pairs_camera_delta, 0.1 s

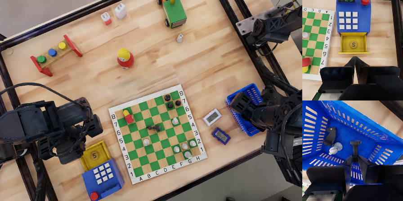R 334 60 670, 0 11 99, 80 60 -7, 14. L -221 138 623, 18 48 86, -90 44 -5, 0. Camera 704, 0 -11 -99

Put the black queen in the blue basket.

R: position x=+0 y=+0 z=+6 rotation rx=+0.0 ry=+0.3 rz=+0.2 grip=-14 | L: position x=+0 y=+0 z=+0
